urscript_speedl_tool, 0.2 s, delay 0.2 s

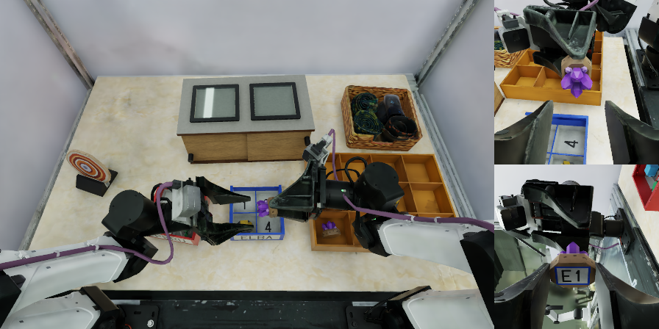R 43 518 209, -99 -2 13, -1 100 6, 42. L -14 519 193, 99 -13 11, 12 3 -99, 53. Camera 709, -2 87 50, 100 2 0

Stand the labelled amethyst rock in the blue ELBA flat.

speedl(in_tool([0.000, 0.000, 0.000, 0.00, 0.00, 0.00]), a=5) # right
rq_move(164) # right
speedl(in_tool([-0.006, 0.006, 0.035, -0.01, 0.00, 0.00]), a=5) # left
rq_move(98) # left
